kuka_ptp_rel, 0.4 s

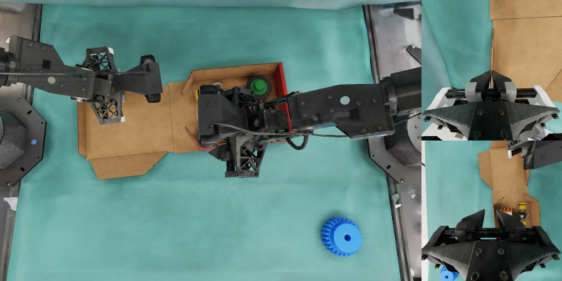R joints 4 5 24 -3 29 6, -26 -11 139, -1 53 -85, 100 1 -1, 30. L joints 10 0 47 30 45 -19, 123 213 48, 36 4 -93, -93 -12 -36, 3. Camera -140 10 680, 21 -2 -98, -1 -100 2

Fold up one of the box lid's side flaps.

R: GRIP(30.1)
L: PTP_REL {A1 4.85, A2 -0.91, A3 -1.00, A4 -8.16, A5 -1.26, A6 11.29}
L: GRIP(0.0)
